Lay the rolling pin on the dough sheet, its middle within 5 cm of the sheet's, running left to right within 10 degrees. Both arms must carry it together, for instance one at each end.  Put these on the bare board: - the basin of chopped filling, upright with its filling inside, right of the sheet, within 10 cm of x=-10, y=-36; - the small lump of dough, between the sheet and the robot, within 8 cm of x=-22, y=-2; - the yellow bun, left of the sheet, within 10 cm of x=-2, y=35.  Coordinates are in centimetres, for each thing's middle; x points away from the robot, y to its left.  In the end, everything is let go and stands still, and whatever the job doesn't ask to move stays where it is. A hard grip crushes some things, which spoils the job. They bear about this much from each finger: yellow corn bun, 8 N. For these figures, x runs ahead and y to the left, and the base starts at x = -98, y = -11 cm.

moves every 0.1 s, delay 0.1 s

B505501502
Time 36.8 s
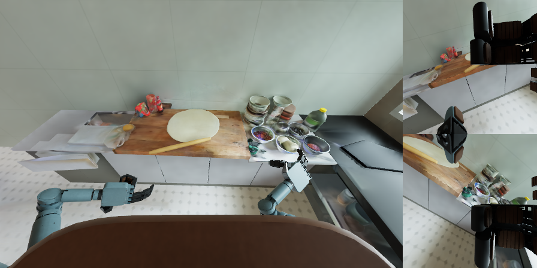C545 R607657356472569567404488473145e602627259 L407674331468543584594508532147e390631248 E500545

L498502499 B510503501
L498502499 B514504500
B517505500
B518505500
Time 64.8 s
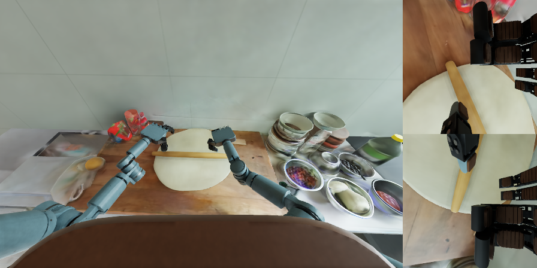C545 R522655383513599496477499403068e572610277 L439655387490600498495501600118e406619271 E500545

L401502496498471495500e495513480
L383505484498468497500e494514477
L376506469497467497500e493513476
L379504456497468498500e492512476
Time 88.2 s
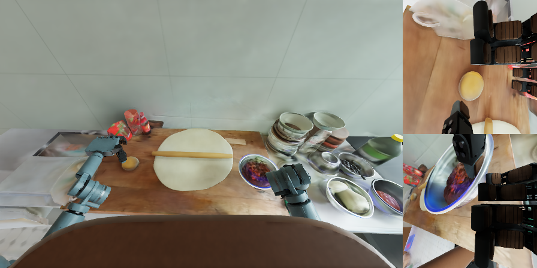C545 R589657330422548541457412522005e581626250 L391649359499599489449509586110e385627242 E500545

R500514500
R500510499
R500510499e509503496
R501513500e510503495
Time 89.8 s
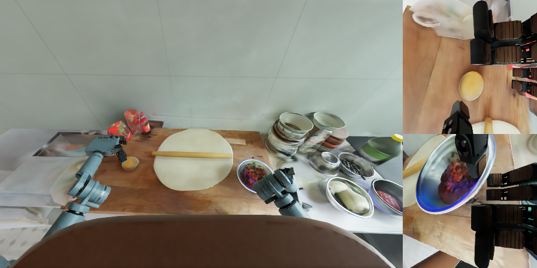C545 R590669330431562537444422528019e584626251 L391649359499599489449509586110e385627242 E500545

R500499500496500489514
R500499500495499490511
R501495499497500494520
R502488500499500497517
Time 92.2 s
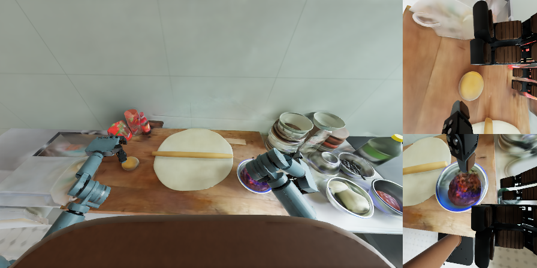C545 R591643329444576531431435533072e580620266 L391649359499599489449509586110e385627242 E500545

hold
R503501499e501501499
R512503498500503500500e503502499
R524507496499507499500e506503499
R535510493497509498500e509504498
R546511489497512497500e512505497
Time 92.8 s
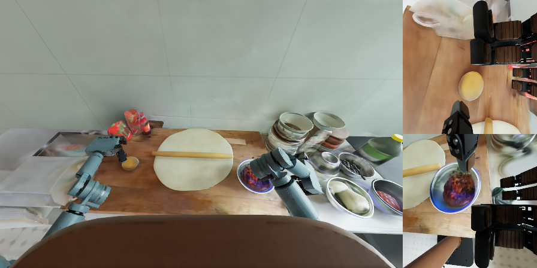C545 R598644328447577535433436538072e581621265 L391649359499599489449509586110e385627242 E500545

R555513483496514496500e515506496
R562515475495516496500e517507494
R567515468495518496500e518507493
R570514460493520495500e519507493
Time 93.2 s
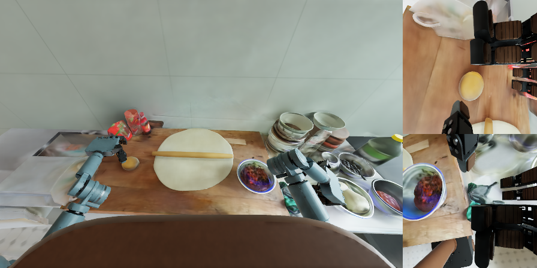C545 R624650320460582541440443556072e588623264 L391649359499599489449509586110e385627242 E500545

R571513452492521495500e519507492
R569512444492520495500e519507490
R565511435491521495500e519507489
R558509430490521496500e518506490
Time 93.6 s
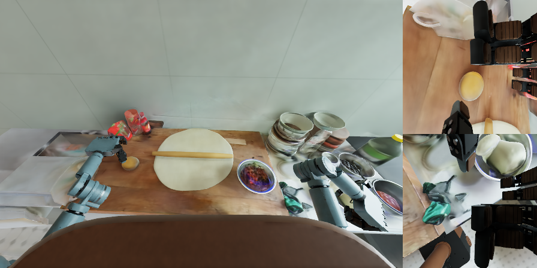C545 R654655298479589540457455579073e596626260 L391649359499599489449509586110e385627242 E500545

R552507426490521497500e518505490
R543504424490520497500e517504490
R535502422489520498500e515504490
R526501426489518499500e514503491
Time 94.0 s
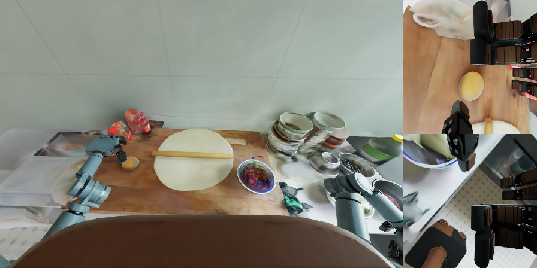C545 R676657266495596529483471594073e603628256 L391649359499599489449509586110e385627242 E500545

R519500429491517500500e513502491
R511500434492516501500e511502492
R506500440492514501500e510501493
R502499449493512502500e509501494
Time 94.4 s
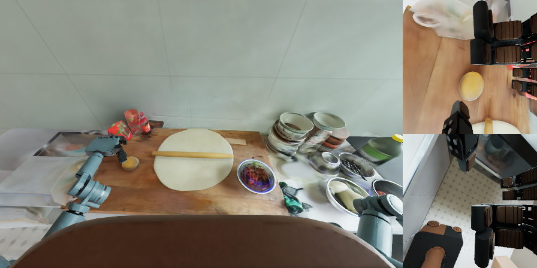C545 R683657236500599515507485599073e609629252 L391649359499599489449509586110e385627242 E500545

R499499457494511503500e508500496
R498500467496508502500e506500497
R497500477497505501500e503501497
R498500487498503501500e502500498
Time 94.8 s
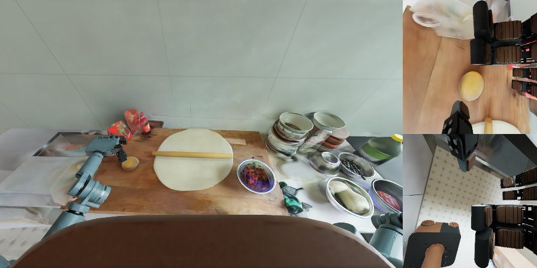C545 R683657219499600507521493598073e611629250 L391649359498599489449509586110e385627242 E500545

R500500496e502500500
hold
hold
hold
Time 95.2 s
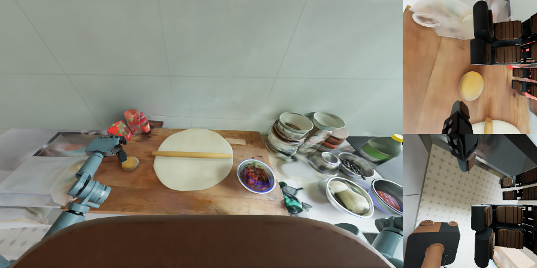C545 R683657216498600506523495597073e612629250 L391649359499599489449509586110e385627242 E500545

hold
B498499506
B496498511
B494496516
B492495519
B492495520
B491495521
